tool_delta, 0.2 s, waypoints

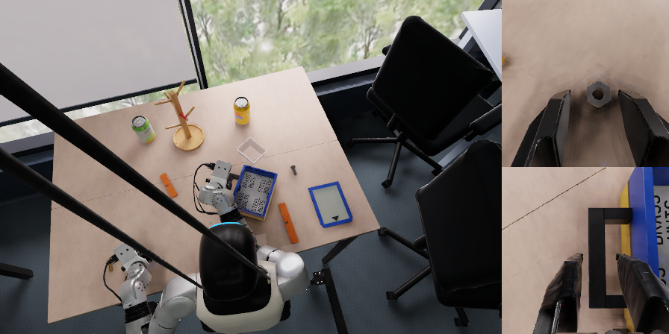R -109 964 436, 19 79 58, 95 0 -31, 27. L -408 1030 208, -42 72 55, 80 0 60, 36. Camera 1041, -2 89 46, 100 2 0

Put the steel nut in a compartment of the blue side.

R499500500499500500501 L500500500500500500495
